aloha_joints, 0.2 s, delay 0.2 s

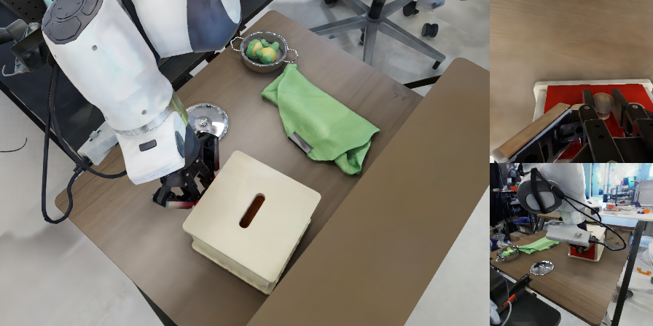R joints -30 34 13 -124 31 175 -62, 584 -190 53, 33 7 -94, -20 98 0, 24. Camera 785 -318 629, -30 33 -89, 73 68 0
[-0.532, 0.594, 0.231, -2.169, 0.540, 3.050, -1.089, 0.27]

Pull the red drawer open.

[-0.533, 0.585, 0.231, -2.176, 0.544, 3.048, -1.091, 0.00]
